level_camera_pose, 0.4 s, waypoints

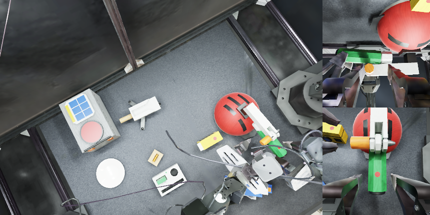R 357 645 -20, -36 80 48, 79 -1 62, 49. L 262 609 -11, 61 58 54, -64 -4 77, 36. Camera 753, 0 99 17, 100 0 0
R589661245464580548579499562049 L566652247561558554436496577036

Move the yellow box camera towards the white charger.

R589649245457580543571500570050 L557652247553566554435490576036
